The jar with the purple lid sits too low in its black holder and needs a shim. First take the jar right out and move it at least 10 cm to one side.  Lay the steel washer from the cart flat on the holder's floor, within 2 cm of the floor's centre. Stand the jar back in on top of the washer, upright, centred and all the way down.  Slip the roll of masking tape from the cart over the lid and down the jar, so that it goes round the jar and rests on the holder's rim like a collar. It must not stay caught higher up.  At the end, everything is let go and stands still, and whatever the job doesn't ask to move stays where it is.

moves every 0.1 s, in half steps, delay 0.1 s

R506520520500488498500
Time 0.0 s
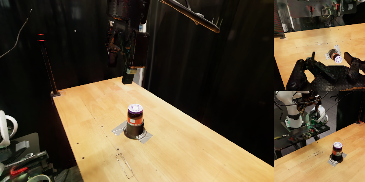C527 R490529326485599500451493587089e394441273

R510540540502474496500
R516558560502462494500
R522572570504456494500
R522562560502464494500
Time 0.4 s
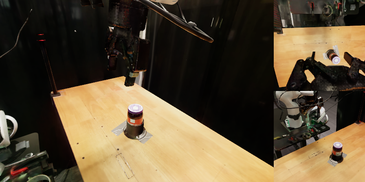C527 R490534331486599499442492581089e396441275

R524562558502462494500
R526562560504460494500
R524552552502464494500
R524556556502462494500
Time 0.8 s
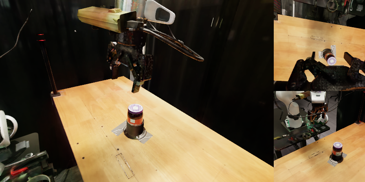C527 R492543339488599498428493569089e402442279

R526558562504460492500
R526550556502464492500
R526554560502462492500
R528558562502458492500
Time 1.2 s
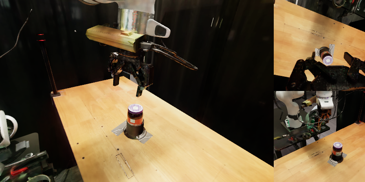C527 R494551347491600498417493555089e407443284

R530548556502462494500
R532554560502462494500
R536556566502458492500
R534548560502464492500
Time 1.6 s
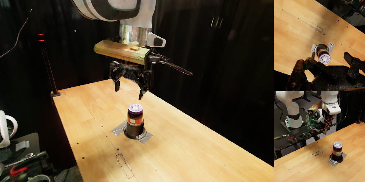C527 R495560355493600498408494539089e412445289

R532550562502464492500
R532548558502464492500
R532544554502466492500
R530536546502472494500
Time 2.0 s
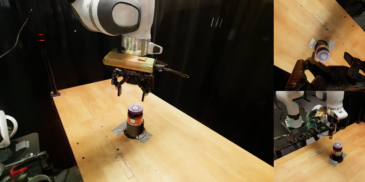C527 R497567362496600499403496524089e417447295

R528530542502476494500
R526524536500480494500
R524520532500482494500
R522516530500484496500
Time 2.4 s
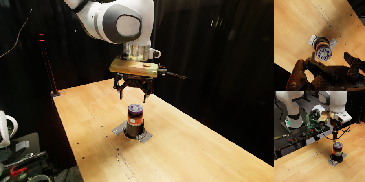C527 R499572367497600499401497513089e421449298

R520514528502484496500
R522514528502486496500
R520514526502486496500
R520514526502486496500
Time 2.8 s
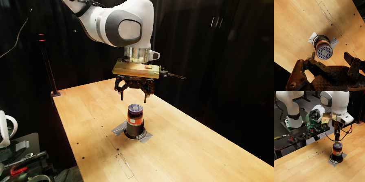C527 R499574369498600499400498508089e423451300

R518510522502490496500
R518506518502492496500
R516502514500494496500
R516498512500496496500
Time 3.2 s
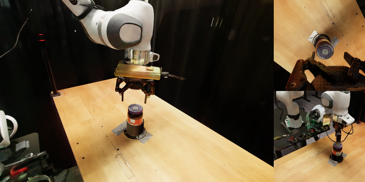C527 R500576371498600499400498505089e424452301

R516498512500496496500
R514498512
R512500510
R508502508
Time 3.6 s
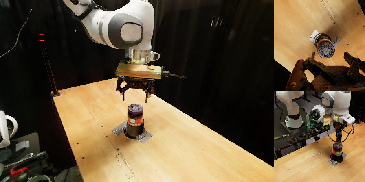C527 R501575371499600499400499504089e424452302

R504502504
hold
hold
hold
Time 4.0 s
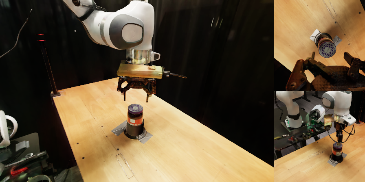C527 R502576372500600499400500503089e425453303

hold
R500524500
R500552500
R498572500
R496580498
R496574498
R496552498
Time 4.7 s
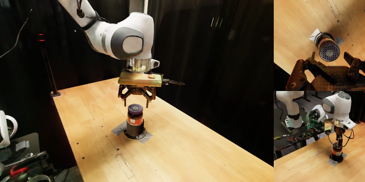C527 R502585373500600499400500503089e428455305

R496538498
R496528498
R496524498
R496522496
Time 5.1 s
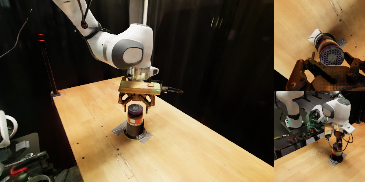C527 R502591373499600499400499502089e431458308

R496522496
R496522496
R496522496
R496520496
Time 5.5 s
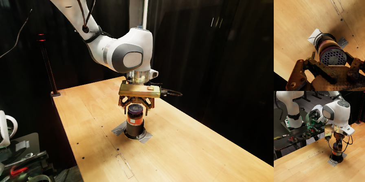C527 R502594373500600499400500502089e432459309

R496514496
R496508496
R496504496
R496500496
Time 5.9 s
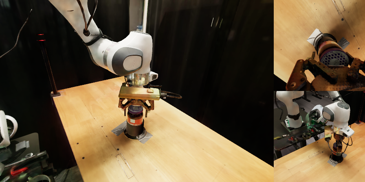C527 R502596373499600499400499502089e433460309

R496500496
R496500496
R496500496
R496500496
R496500498
R498498498
hold
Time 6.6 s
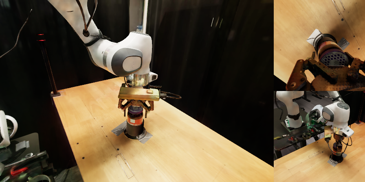C527 R502597373499600499400499502089e433460309

R498496500
R498496500
R498496500500500500460
R498496500500500500460
R498496498500500500460
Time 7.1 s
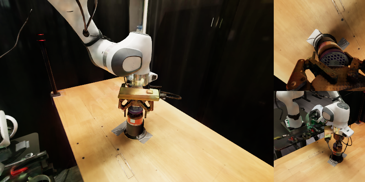C527 R502597373499600499400500502082e433460309

R498496498500500500460
R498506494500500500460
R500506496500500500460
R500506496500500500460
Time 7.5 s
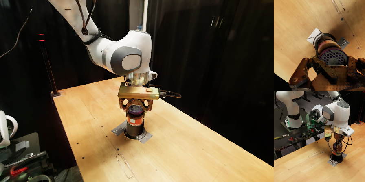C527 R502596373500600500400500502071e432459309

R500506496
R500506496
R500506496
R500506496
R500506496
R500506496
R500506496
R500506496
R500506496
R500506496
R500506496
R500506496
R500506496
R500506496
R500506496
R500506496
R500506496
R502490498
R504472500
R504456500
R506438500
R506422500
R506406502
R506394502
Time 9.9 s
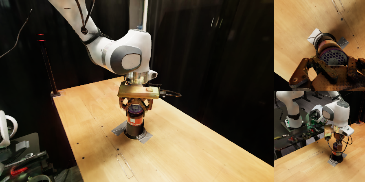C527 R502594373500600500400500502071e431458308

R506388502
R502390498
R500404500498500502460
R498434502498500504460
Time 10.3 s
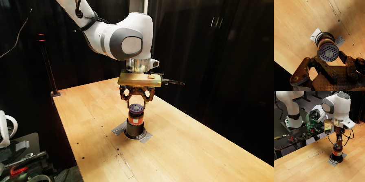C527 R503582373501600501400501503062e427454304

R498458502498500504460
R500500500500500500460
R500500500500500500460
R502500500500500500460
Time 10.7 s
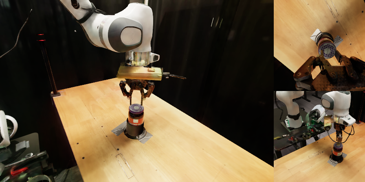C527 R502578372501600500400501503037e425453302

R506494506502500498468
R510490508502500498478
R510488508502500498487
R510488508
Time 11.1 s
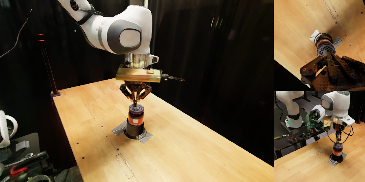C527 R501579371501600500400501503002e425453302

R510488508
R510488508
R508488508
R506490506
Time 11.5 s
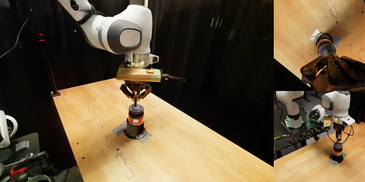C527 R502578372501600500400501503000e425453302

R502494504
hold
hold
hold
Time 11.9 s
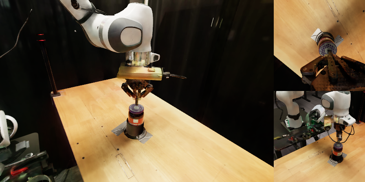C527 R503577373502600501400502503000e425453302

hold
R496500500498500504540
R494500502496500506540
R494500502496500506540
R498500504496500506540
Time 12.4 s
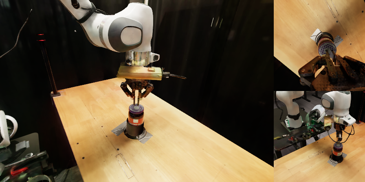C527 R502577373501600500400501503017e425453302

R500504504498500504540
R500506504498500504540
R500508504500500502540
R500508504500500502540
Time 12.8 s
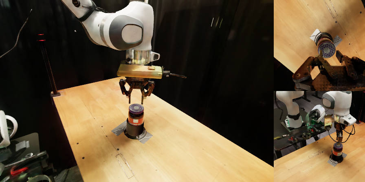C527 R502576373500600499400500502053e425453302

R502508504500500502532
R502506504500500502523
R502504504500500502514
R502502502500500502505
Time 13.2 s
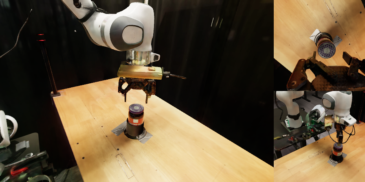C527 R502577373500600499400500502087e425453303

hold
hold
hold
hold
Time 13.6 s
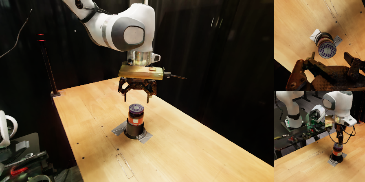C527 R502577373499600499400499503089e426453303

hold
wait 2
R498524500
R498548500
R500568500
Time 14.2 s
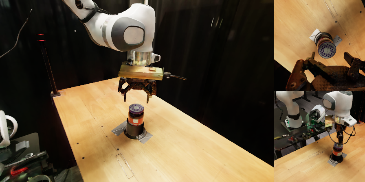C527 R502578373498600499400499503089e427454304

R502574502
R506570504
R506552504504500494500
R508540504504500494500
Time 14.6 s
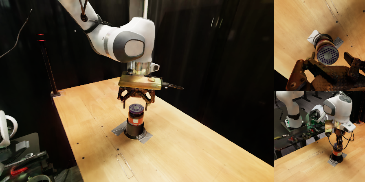C527 R501587373497600497400497503089e430457306

R506532504504500494500
R506528502504500494500
R506526502504500494500
R506526502504500494500
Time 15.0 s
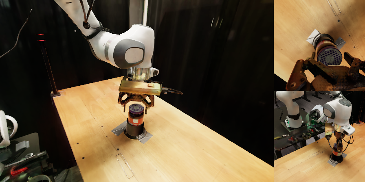C527 R501592373497600498400497503089e432459308

R506526500504500494500
R504526500504500494500
R504522500504500494500
R504516500504500494500
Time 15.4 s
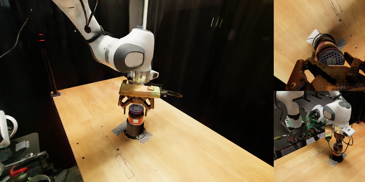C527 R502595373497600498400497503089e433460309

R504510500504500494500
R504506500502500494500
R504506500
R502506498
